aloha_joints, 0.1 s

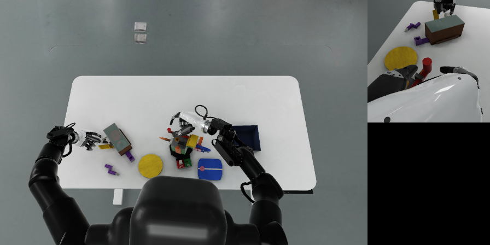R joints 39 -8 52 70 -95 28 -9, 450 20 152, -20 84 -50, 97 23 -1, 33, tips -18 113 202, -19 171 220, -32 110 174, -53 115 167, -72 125 156. L joints -62 33 21 -34 1 -31 19, 434 333 64, 4 -87 -50, 55 43 -71, 45, tips 30 109 190, 32 187 200, 39 126 149, 60 131 142, 82 135 135. Camera 15 -40 1221, 40 1 -92, -2 -100 -2
[-1.083, 0.581, 0.369, -0.597, 0.011, -0.545, 0.327, 0.53, 0.030, 0.109, 0.190, 0.032, 0.187, 0.200, 0.039, 0.126, 0.149, 0.060, 0.131, 0.142, 0.082, 0.135, 0.135, 0.677, -0.134, 0.901, 1.214, -1.650, 0.485, -0.164, 0.37, -0.018, 0.113, 0.202, -0.019, 0.171, 0.220, -0.032, 0.110, 0.174, -0.053, 0.115, 0.167, -0.072, 0.125, 0.156]

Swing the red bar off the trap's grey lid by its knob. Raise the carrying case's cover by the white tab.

[-1.131, 0.620, 0.368, -0.671, 0.004, -0.517, 0.363, 0.60, 0.030, 0.109, 0.190, 0.032, 0.187, 0.200, 0.039, 0.126, 0.149, 0.060, 0.131, 0.142, 0.082, 0.135, 0.135, 0.676, -0.108, 0.887, 1.198, -1.662, 0.469, -0.164, 0.34, -0.018, 0.112, 0.203, -0.019, 0.171, 0.220, -0.032, 0.110, 0.174, -0.053, 0.115, 0.167, -0.072, 0.125, 0.156]
